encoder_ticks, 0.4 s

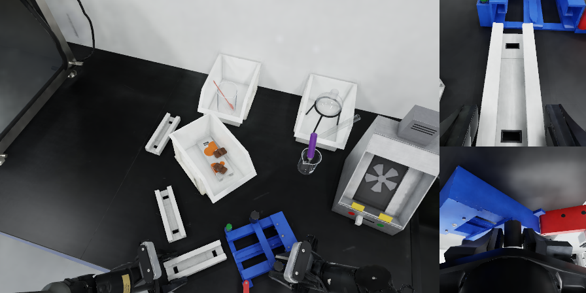R joints 6 109 -60 59 54 -115, 335 -103 67, 7 71 -70, -100 10 0, 22. L joints -11 99 -16 48 -48 -14, 268 128 28, 54 -65 -54, -76 -64 1, 47. Camera 171 -8 790, 51 16 -84, 30 -95 1
2120,3285,1360,2725,2660,734,22,1925,3174,1869,2589,1507,1887,47

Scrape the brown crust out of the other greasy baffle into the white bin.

2120,3285,1361,2727,2659,731,0,1920,3189,1865,2578,1485,1906,4
